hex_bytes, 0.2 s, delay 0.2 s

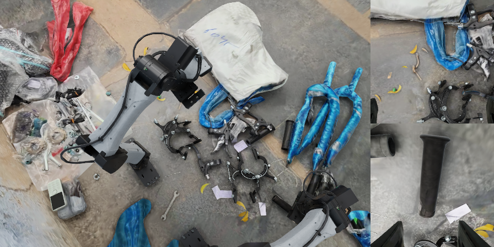R 379 947 -36, 4 100 0, -53 2 -85, 48. L 10 753 335, 35 90 27, 59 1 -81, 98. Camera 1068, 0 96 27, 100 0 0

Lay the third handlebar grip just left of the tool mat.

8087EB8457DC7DC87A83B800800800800800800000
